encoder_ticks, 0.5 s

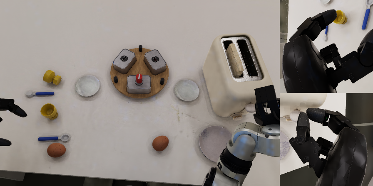R joints -21 -19 -23 -21 -99 66 73, 293 -306 156, 60 29 -75, 48 -88 5, 2, tips 7 83 126, 6 92 123, -40 44 61. L joints 2 56 36 35 -13 -30 -74, 204 325 137, -13 -73 -67, -97 25 -9, 63, tips -7 -48 133, -8 -122 135, -41 -42 56. Camera 50 -8 677, 45 3 -89, 6 -100 0
1813,1829,1784,1806,924,2797,2874,2,7,83,126,6,92,123,-40,44,61,2069,2686,2463,2448,1903,1711,1206,63,-7,-48,133,-8,-122,135,-41,-42,56

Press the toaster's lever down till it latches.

1795,1845,1810,1842,920,2824,2823,0,7,84,125,6,90,122,-40,44,61,2069,2686,2463,2448,1903,1711,1206,68,-7,-48,133,-8,-121,135,-41,-42,56
